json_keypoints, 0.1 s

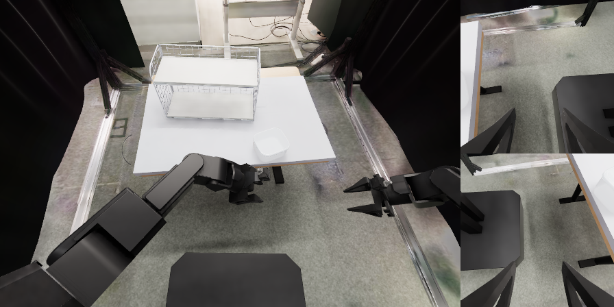R 408 -324 136, 5 73 -68, 100 -7 0, 52. L 429 -59 138, -4 -73 -68, -100 7 -1, 51. Base. Camera 219 25 723, 50 1 -86, 1 -100 0
{"right": {"points": [401.2, -411.4, 217.7, 371.8, -321.5, 135.6, 443.2, -326.8, 135.5]}, "left": {"points": [434.0, 28.4, 220.3, 393.3, -56.9, 138.2, 464.5, -61.7, 138.8]}, "base": [0.0, 0.0, 0.000]}

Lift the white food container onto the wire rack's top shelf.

{"right": {"points": [401.2, -411.4, 217.7, 372.0, -321.6, 135.6, 443.1, -326.8, 135.5]}, "left": {"points": [434.0, 28.4, 220.3, 392.8, -56.9, 138.2, 464.9, -61.7, 138.9]}, "base": [10.0, 2.6, -0.002]}
